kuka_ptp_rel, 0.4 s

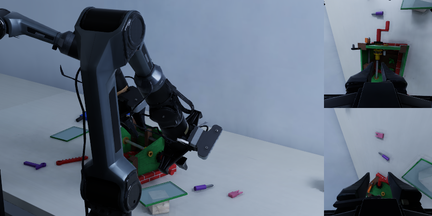R joints 14 86 -30 68 2 32, 324 -229 98, 61 16 -77, -78 2 -62, 49. L joints -50 119 -90 10 45 45, 340 -55 119, 37 -19 -91, -91 12 -39, 23. Camera -577 -894 577, 73 61 -31, 64 -77 0

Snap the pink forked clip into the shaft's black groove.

R: PTP_REL {A1 0.03, A2 5.47, A3 6.82, A4 -8.29, A5 -23.66, A6 -15.66}
R: GRIP(50.1)
L: GRIP(22.6)
